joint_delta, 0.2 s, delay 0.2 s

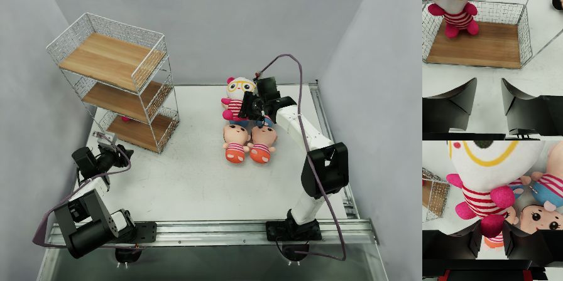R joints 16 101 84 -32 -8 23, 425 -143 180, 60 31 -74, 6 -94 -34, 34. L joints 29 70 19 23 47 17, 309 346 107, 88 -34 -31, -34 -94 8, 48. Camera -156 7 968, 51 -1 -86, -1 -100 0

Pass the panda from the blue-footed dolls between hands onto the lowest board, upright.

R622460377730651549466 L444355491309435479507
